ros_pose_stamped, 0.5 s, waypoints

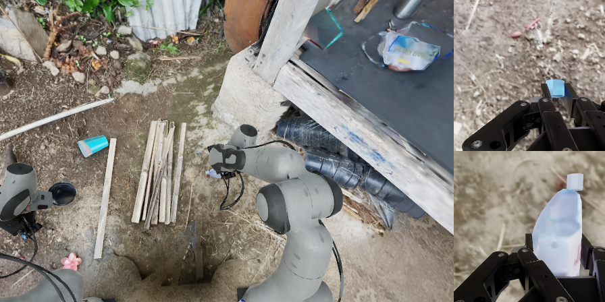R 549 -200 20, -5 17 -98, 97 26 -1, 49. L 311 569 13, -38 23 -90, 52 85 0, 20. Camera 5 11 1241, 47 -17 -87, -8 -98 15
right_pose: {position: {x: 0.5493, y: -0.1999, z: 0.0201}, orientation: {x: -0.608, y: -0.789, z: -0.051, w: 0.071}}
right_gripper: {position: 0.0486}
left_pose: {position: {x: 0.3106, y: 0.5695, z: 0.0126}, orientation: {x: -0.264, y: -0.937, z: -0.063, w: 0.219}}
left_gripper: {position: 0.0198}

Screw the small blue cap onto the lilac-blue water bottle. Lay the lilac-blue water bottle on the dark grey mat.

right_pose: {position: {x: 0.5492, y: -0.1992, z: 0.0266}, orientation: {x: -0.608, y: -0.789, z: -0.051, w: 0.071}}
right_gripper: {position: 0.0079}
left_pose: {position: {x: 0.3105, y: 0.5702, z: 0.0194}, orientation: {x: -0.264, y: -0.937, z: -0.063, w: 0.219}}
left_gripper: {position: 0.0005}
